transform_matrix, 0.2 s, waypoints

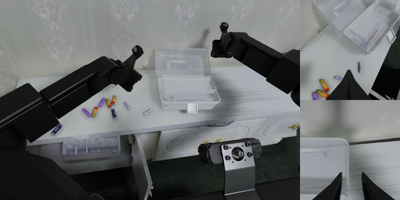R 786 -327 492, 58 -7 -81, -9 -100 2, 33. L 633 65 503, 42 -61 -67, -83 -56 0, 0. Base. Camera 81 193 1022, 64 -22 -73, -20 -97 12
right matrix: 0.807 -0.095 0.583 0.786 -0.067 -0.995 -0.069 -0.327 0.587 0.017 -0.810 0.492; gripper: 0.033
left matrix: 0.377 -0.825 0.421 0.633 -0.552 -0.565 -0.614 0.065 0.744 -0.001 -0.668 0.503; gripper: 0.000
base: 0.000 0.000 0.000

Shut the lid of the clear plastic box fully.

right matrix: 0.809 -0.104 0.578 0.790 -0.075 -0.994 -0.074 -0.328 0.583 0.017 -0.812 0.486; gripper: 0.034
left matrix: 0.377 -0.825 0.420 0.633 -0.552 -0.564 -0.614 0.065 0.744 -0.001 -0.668 0.503
